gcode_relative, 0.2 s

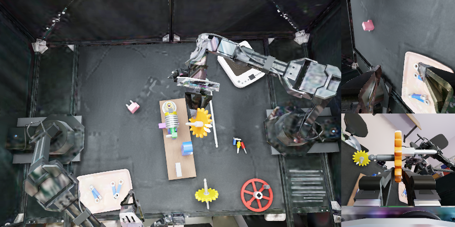R 14 -59 308, -94 15 -30, -9 75 65, 10. L -234 151 135, 80 -2 -60, -60 -16 -79, 53. Camera -158 24 1053, 23 -1 -97, -4 -100 0

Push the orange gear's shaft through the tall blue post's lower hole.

T1 G91 G1 X5.0 Y-16.7 Z-21.5 A-2.0 B2.7 C-1.5 S0.0
T2 G91 G1 X0.0 Y0.0 Z0.0 A0.0 B0.0 C0.0 S54.6
